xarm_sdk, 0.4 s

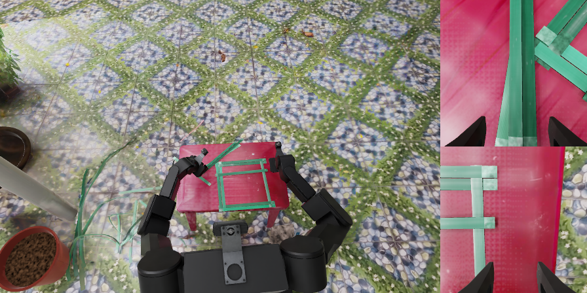R 490 -284 99, 35 0 -94, -1 -100 0, 33. L 560 83 41, 37 -45 -81, -78 -62 -1, 47. Camera -86 28 1245, 53 -3 -85, -9 -100 -2
right.set_servo_cartesian([490.5, -284.2, 98.9, -180.0, -20.3, -0.3])
right.set_gripper_position(278)
left.set_servo_cartesian([559.7, 82.6, 41.2, -179.6, -35.7, -51.8])
left.set_gripper_position(398)

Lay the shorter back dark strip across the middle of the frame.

right.set_servo_cartesian([490.7, -284.2, 98.9, -180.0, -20.3, -0.3])
right.set_gripper_position(288)
left.set_servo_cartesian([562.9, 82.8, 32.8, -189.3, -35.4, -45.8])
left.set_gripper_position(247)
